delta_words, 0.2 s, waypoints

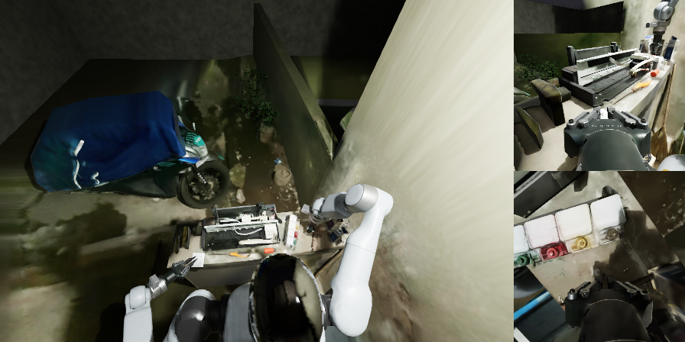R 349 1215 491, 0 100 0, 51 0 86, 11. L -305 1180 317, 64 34 69, 73 -1 -68, 14. Camera 1226, 2 79 62, 100 -3 0

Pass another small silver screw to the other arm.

R left 2 down 2 tipaway 0 close 10 L open 1
